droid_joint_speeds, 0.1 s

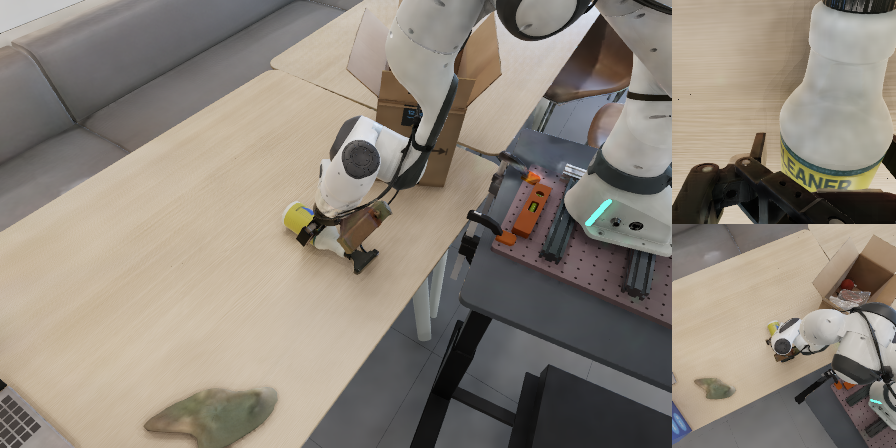R joints 32 52 -8 -109 -74 169 110, 544 258 31, 36 -13 -92, 18 98 -7, 84. Camera 161 834 848, 33 -57 -75, -86 -51 1

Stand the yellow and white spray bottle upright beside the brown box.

[0.00, 0.01, 0.00, 0.01, -0.03, 0.02, 0.02, 0.48]
